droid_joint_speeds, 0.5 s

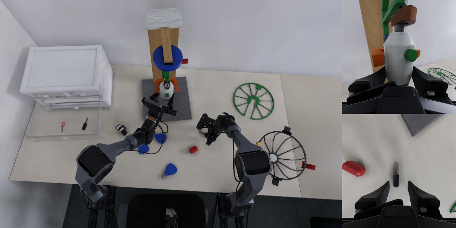R joints 5 107 -59 9 42 -59, 323 -208 37, 7 10 -99, 91 -42 2, 46. L joints -43 106 -52 -24 -52 15, 433 26 239, 93 -36 -1, -36 -93 1, 58. Camera -6 -3 1088, 37 0 -93, 6 -100 2

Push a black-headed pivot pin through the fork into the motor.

[0.01, 0.06, 0.02, 0.02, -0.08, -0.01, 0.53, 0.00, 0.00, 0.00, 0.00, 0.00, 0.00, 0.83]
